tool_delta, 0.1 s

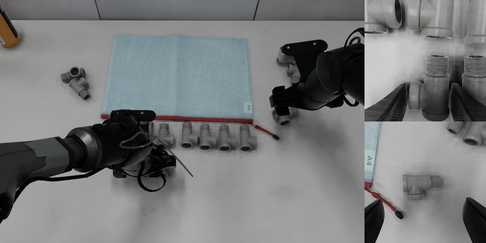R 234 617 360, 0 96 28, 99 -4 15, 76. L -84 688 247, -1 99 15, 100 1 0, 42. Camera 703, 0 89 46, 100 0 0

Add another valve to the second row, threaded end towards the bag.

R500500500500500500501 L510497457501499505499
